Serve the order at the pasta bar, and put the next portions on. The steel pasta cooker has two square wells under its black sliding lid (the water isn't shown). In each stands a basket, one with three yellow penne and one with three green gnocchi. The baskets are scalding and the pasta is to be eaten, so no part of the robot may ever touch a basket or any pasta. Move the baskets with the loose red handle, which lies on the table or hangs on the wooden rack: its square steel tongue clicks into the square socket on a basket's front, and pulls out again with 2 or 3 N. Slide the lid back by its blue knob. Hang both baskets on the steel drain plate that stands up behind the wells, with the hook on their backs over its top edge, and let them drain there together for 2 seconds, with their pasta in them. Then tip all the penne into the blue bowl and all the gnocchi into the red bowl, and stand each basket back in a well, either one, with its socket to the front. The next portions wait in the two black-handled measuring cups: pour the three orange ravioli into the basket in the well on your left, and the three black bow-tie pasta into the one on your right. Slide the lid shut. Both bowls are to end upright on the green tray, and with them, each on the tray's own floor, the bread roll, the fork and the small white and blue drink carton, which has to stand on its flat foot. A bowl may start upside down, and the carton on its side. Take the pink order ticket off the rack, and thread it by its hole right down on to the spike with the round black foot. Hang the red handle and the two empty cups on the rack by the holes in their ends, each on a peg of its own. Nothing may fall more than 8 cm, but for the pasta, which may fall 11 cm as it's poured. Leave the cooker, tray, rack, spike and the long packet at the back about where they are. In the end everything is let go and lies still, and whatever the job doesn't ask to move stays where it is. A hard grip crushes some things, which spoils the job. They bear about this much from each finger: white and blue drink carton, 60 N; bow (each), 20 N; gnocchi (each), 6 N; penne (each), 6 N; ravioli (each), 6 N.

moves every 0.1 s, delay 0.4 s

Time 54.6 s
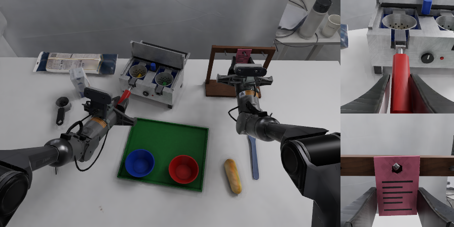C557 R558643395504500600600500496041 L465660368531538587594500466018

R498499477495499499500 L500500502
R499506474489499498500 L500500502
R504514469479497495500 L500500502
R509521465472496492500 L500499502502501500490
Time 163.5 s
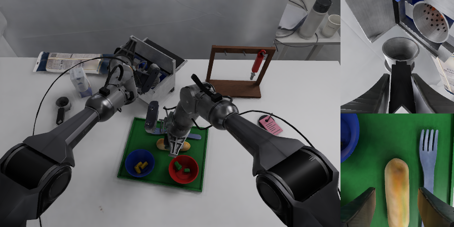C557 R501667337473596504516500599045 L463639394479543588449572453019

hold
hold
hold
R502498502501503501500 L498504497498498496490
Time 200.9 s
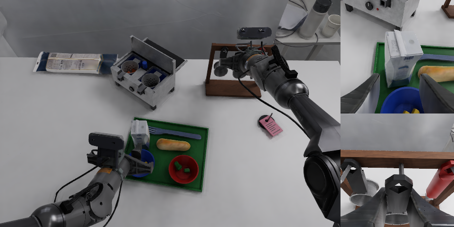C557 R556639391501564577600501498020 L474652328525556579597490477035

R504509500 L505486580500520505500
R504509499497501499490 L510490580503519505500
R504509499497501499490 L512491580505518505500
R504509499 L511492570507514504500
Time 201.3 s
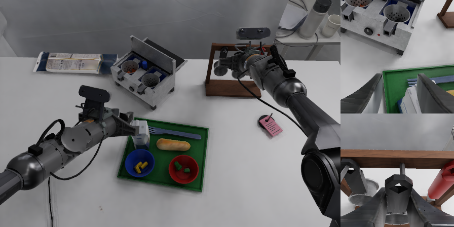C557 R556640392501565576600501498020 L471644352537561570592489462034

R503508499 L508493559508512504500
R501503499 L505495538506509503500
R498498500 L503496522504506502500
R498498500 L500496509502504502500
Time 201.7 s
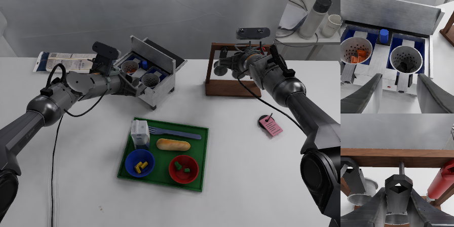C557 R557642391502566575600500497020 L474642380547560565583495445034

R499498499 L499495504502502501500
R499498500 L498494502
R499498500 L498494502
R499498500 L498494502
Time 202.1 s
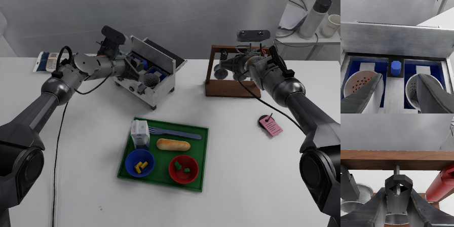C557 R557643391503567574600500496020 L476643390550558564580499439034

R499498500 L498494501
L498495501
L499496501
L500496500
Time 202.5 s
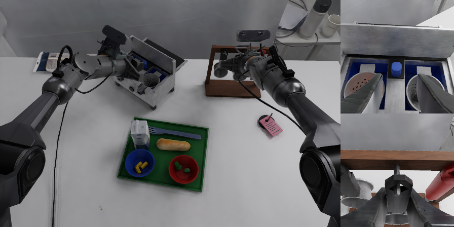C557 R557643391503567574600500497020 L476643390550558564579500439034

L500498500
hold
hold
hold
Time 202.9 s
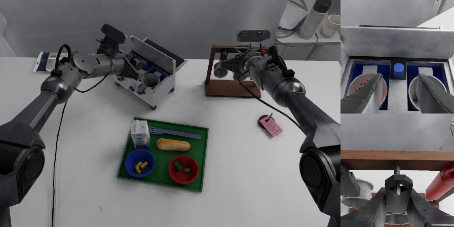C557 R557643391503567574600500497020 L476642391550558565579501438034

hold
L501501501
R500501500 L502502502
R499502503 L506507506
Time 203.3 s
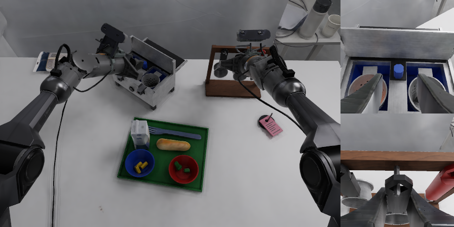C557 R557643391503567575600500497020 L476642391550558565579501438034

R499503505 L510514509
R500506508 L514521512
R500509510 L516525515
R500509510 L516522513
R500509509 L513518511
R501508506 L509512508
